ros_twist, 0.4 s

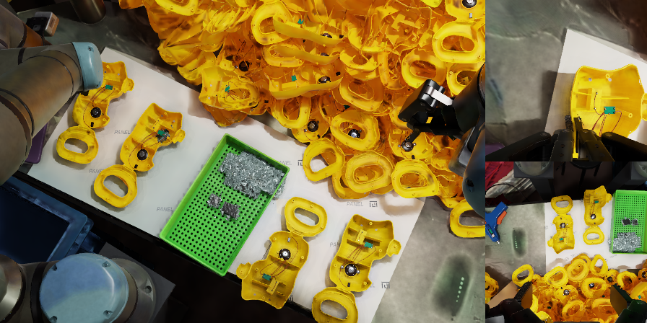R 371 -105 425, -1 0 -100, 0 100 0, 87. L 320 539 34, 18 -26 -95, 30 -90 30, 4. Camera 73 5 998, 27 16 -95, 50 -86 0

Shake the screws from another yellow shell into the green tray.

right_twist: {linear: {x: 0.000, y: 0.000, z: 0.000}, angular: {x: 0.00, y: 0.00, z: 0.00}}
right_gripper: {position: 0.087}
left_twist: {linear: {x: 0.000, y: -0.002, z: -0.001}, angular: {x: 0.01, y: 0.00, z: 0.00}}
left_gripper: {position: 0.020}
